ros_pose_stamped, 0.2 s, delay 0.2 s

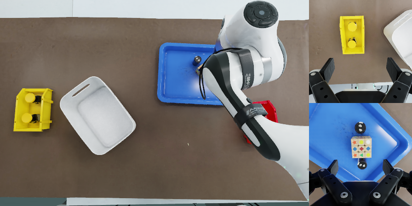R 662 -233 141, -1 0 -100, 60 -80 -1, 87. L 519 464 344, 0 -3 -100, -3 -100 3, 88. Camera 434 -12 868, 11 0 -99, 0 -100 0
right_pose: {position: {x: 0.6621, y: -0.2329, z: 0.1410}, orientation: {x: -0.948, y: -0.317, z: 0.002, w: 0.003}}
right_gripper: {position: 0.0874}
left_pose: {position: {x: 0.5186, y: 0.4638, z: 0.3444}, orientation: {x: 1.000, y: -0.013, z: -0.001, w: 0.017}}
left_gripper: {position: 0.0876}

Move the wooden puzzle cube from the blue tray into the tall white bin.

right_pose: {position: {x: 0.6705, y: -0.2297, z: 0.1226}, orientation: {x: -0.942, y: -0.335, z: 0.000, w: -0.002}}
